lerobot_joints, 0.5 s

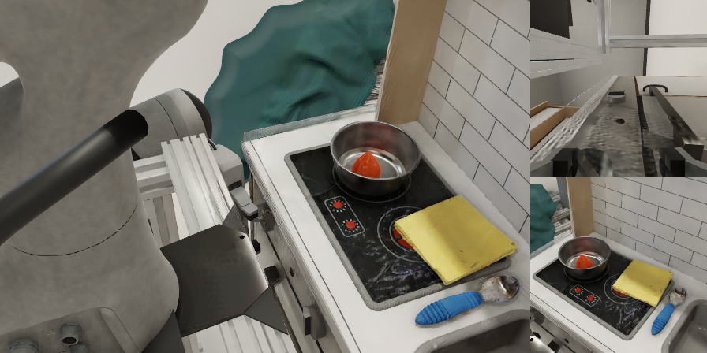R joints 76 82 -5 -101 -31 88 -50, 201 157 -83, 27 -96 12, 0 -12 -99, 58. Camera 49 -328 521, 24 68 -70, 94 -33 0
{"j1.pos": 76.1, "j2.pos": 81.6, "j3.pos": -5.5, "j4.pos": -101.1, "j5.pos": -30.7, "j6.pos": 88.5, "j7.pos": -49.9, "grip.pos": 74}

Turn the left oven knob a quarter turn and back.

{"j1.pos": 74.9, "j2.pos": 80.7, "j3.pos": -5.0, "j4.pos": -103.3, "j5.pos": -31.9, "j6.pos": 90.2, "j7.pos": -48.5, "grip.pos": 74}
